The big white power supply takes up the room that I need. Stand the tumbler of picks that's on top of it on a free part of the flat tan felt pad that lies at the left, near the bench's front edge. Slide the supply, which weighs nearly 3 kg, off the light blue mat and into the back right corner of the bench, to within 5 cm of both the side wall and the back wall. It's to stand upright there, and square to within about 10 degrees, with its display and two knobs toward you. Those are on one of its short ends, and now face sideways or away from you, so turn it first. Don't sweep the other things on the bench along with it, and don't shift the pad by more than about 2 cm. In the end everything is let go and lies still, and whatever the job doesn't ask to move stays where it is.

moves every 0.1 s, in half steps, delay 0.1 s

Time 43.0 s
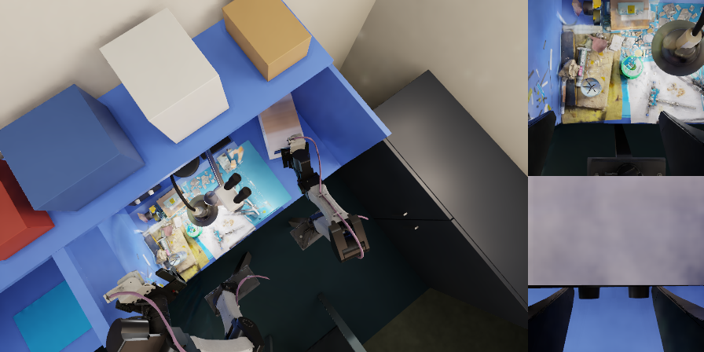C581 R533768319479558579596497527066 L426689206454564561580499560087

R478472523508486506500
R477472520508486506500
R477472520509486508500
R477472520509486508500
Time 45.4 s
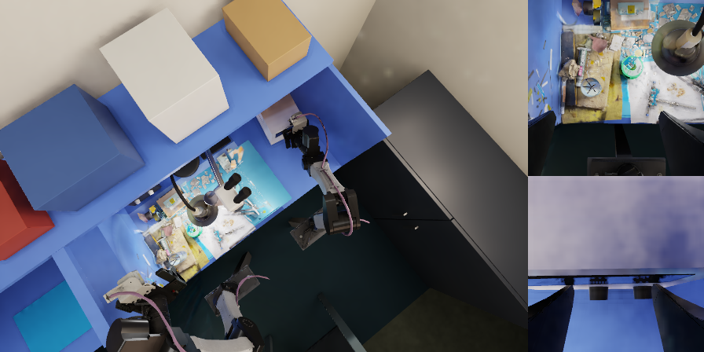C581 R532763344459551576588500547066 L426689206454564561580499560087

R496512557498474496500
R492516546497476497500
R490518536497478497500
R489518522496482499500
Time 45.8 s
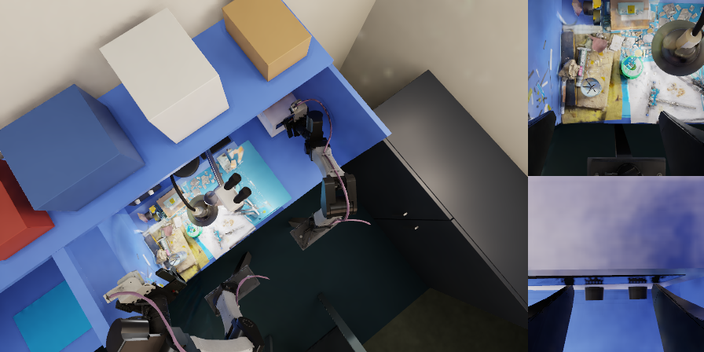C581 R532762354452550572583498556066 L426689206454564561580499560087

R490518512496486499500
R492520501493490499500
R492522494493494499500
R497518476493496499505
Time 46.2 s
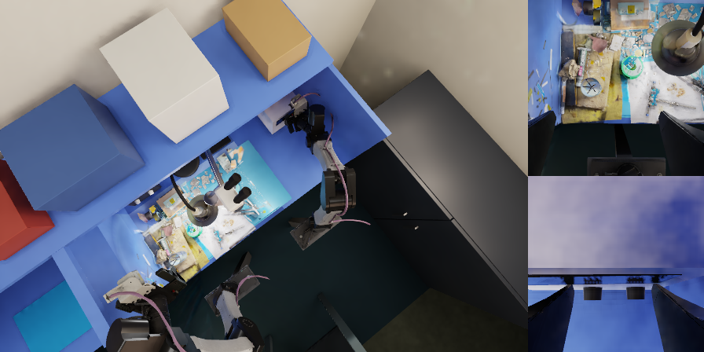C581 R532762358448549570580498561066 L426689206454564561580499560087

R501516464493498499505
R511508441493500499509
R519502422493502499507
R518506423490504499500
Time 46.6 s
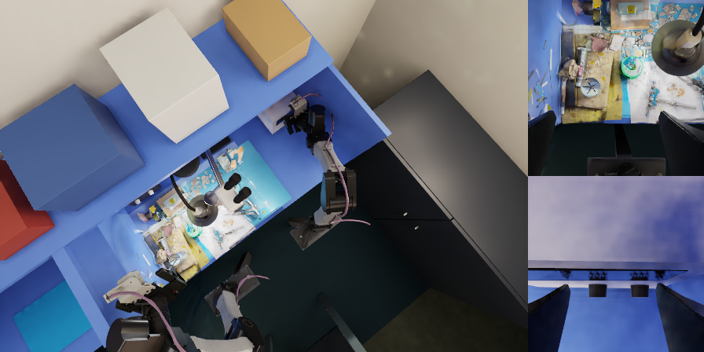C581 R532758355446547570578497563076 L426689206454564561580499560087

R523522430486506498507
R527540428481508497507
R528548427480508496500
R525542434481508497500
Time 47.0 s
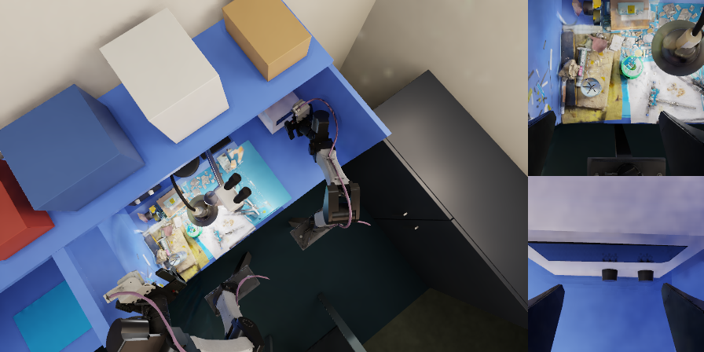C581 R533754349446545571578496563083 L426689206454564561580499560087

R524542441481508497500
R522546443481508497500
R521548444481508497500
R520548446481508497500
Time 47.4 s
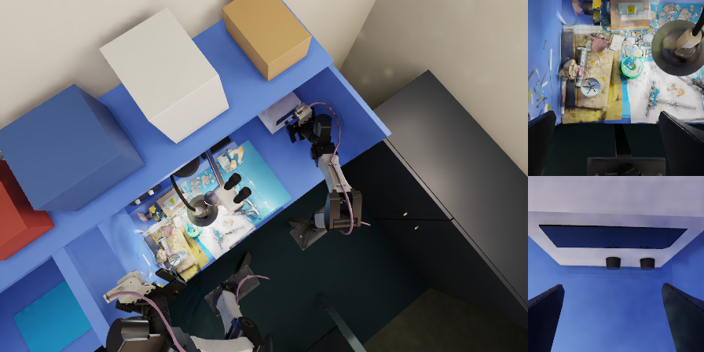C581 R534752346446545571578495562083 L426689206454564561580499560087

R520548446481508497500
R520550449481508497500
R519552453480508499500
R518554457479506497500
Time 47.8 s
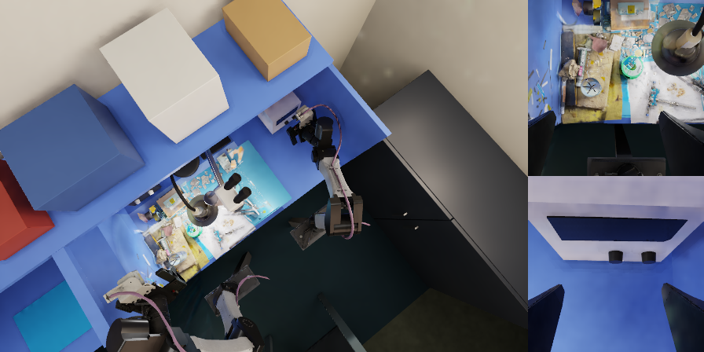C581 R535751344447544572579495562083 L426689206454564561580499560087

R515556460479506497500
R514554462481506497500
R513552464483506499500
R513552464481508497500
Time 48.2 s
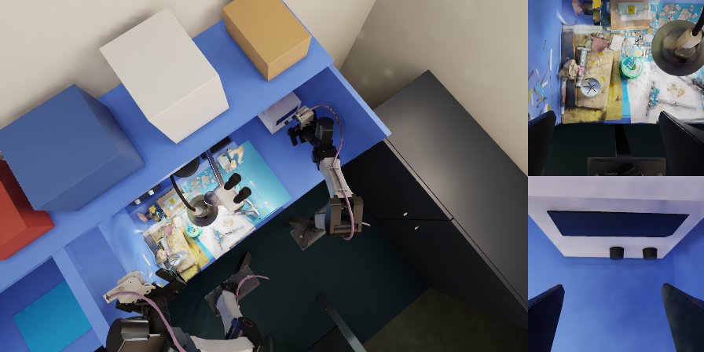C581 R536752343446546571578496562083 L426689206454564561580499560087

R512544471484506497500
R510526482491506498500
R508512494496506499500
R507506498
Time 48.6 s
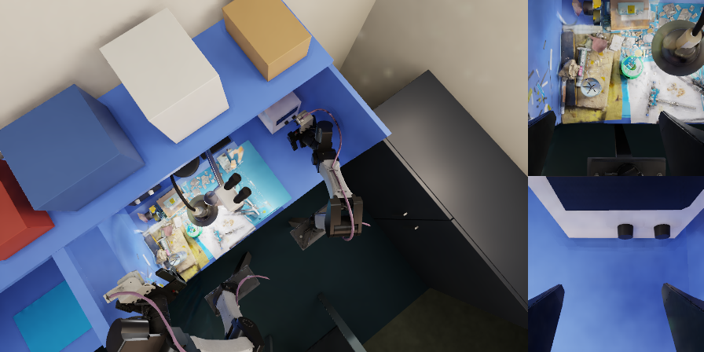C581 R537757338448551568579499561083 L426689206454564561580499560087

R504502501
hold
hold
hold
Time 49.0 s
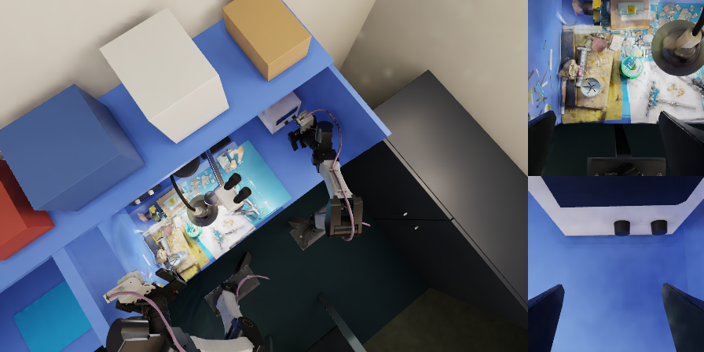C581 R537758339449551569580499560083 L426689206454564561580499560087

hold
hold
hold
hold
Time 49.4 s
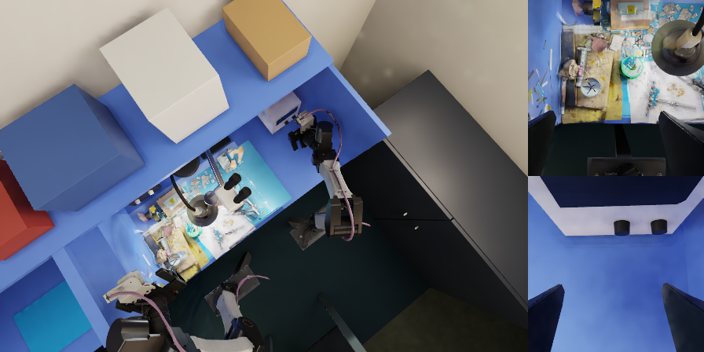C581 R537758339449551569580499559083 L426689206454564561580499560087

hold
hold
hold
hold
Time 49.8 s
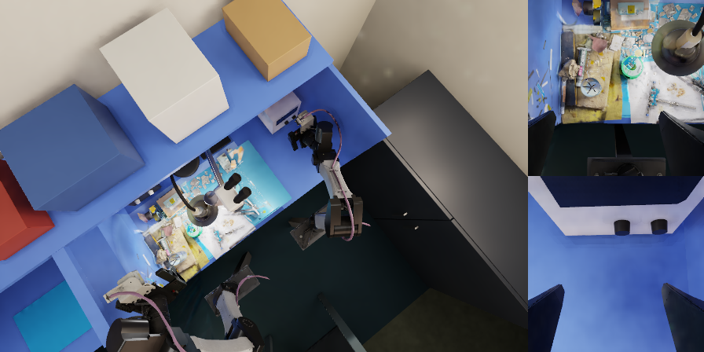C581 R537758339449551569580499559083 L426689206454564561580499560087

hold
hold
hold
hold
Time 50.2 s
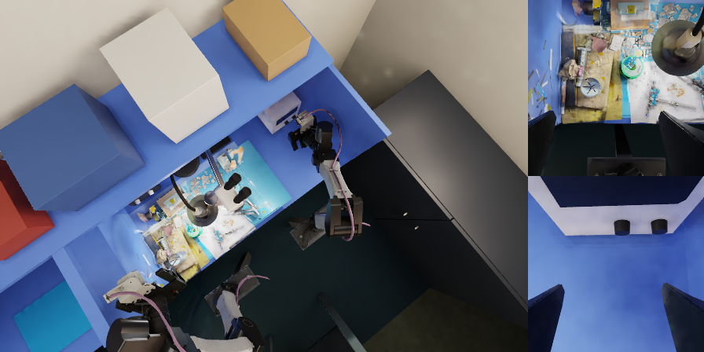C581 R537758339449551569580500559083 L426689206454564561580499560087

done
